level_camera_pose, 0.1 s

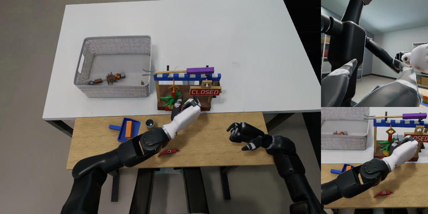R 220 657 211, -71 -50 -49, -54 -6 84, 64, tips 2 77 170, 3 155 186, -10 96 122, -27 101 119, -48 106 117. L 71 658 374, 2 8 100, 100 -2 -2, 39, tips -5 97 165, -3 154 173, 7 109 114, 24 112 115, 42 111 114. Camera 862, -4 89 45, 100 4 0
R555664303429450451446494584064t500500500i500500500m500500500r500500500l500500500 L518665343502508600600498498039t500500500i500500500m500500500r500500500l500500500

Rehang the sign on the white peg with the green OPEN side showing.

R555664303429450451446494584070 L526661344503514599600499497049t500499500i500501500
